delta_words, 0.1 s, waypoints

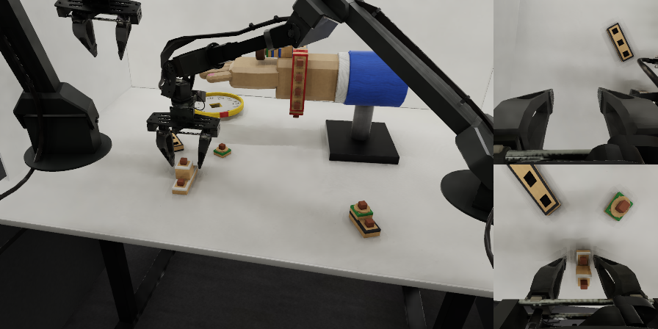R -135 440 749, -3 100 2, 99 3 -13, 55. L -284 214 805, -9 96 27, 99 10 -3, 46. Camera 476, 0 52 86, 100 0 0

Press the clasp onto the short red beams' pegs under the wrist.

R right 5 down 19 near 5 tipnear 1 tipright 2 open 1 L near 1 tipaway 0 open 1
